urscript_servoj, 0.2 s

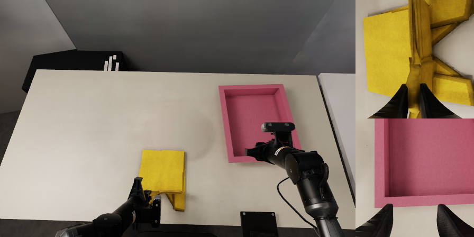R joints 5 71 -54 -1 53 5, 284 -279 213, 45 -1 -89, -1 -100 1, 44. L joints -65 66 -26 37 34 -3, 145 100 108, 48 -27 -84, -86 3 -50, 12. Camera 62 -5 887, 43 1 -90, 3 -100 0
servoj([0.0859, 1.2320, -0.9359, -0.0144, 0.9243, 0.0860]) # right
rq_move(141) # right
servoj([-1.1420, 1.1606, -0.4513, 0.6469, 0.5927, -0.0601]) # left
rq_move(225) # left

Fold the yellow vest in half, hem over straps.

servoj([-1.2402, 1.1702, -0.4077, 0.7454, 0.5806, -0.2550]) # left
rq_move(255) # left
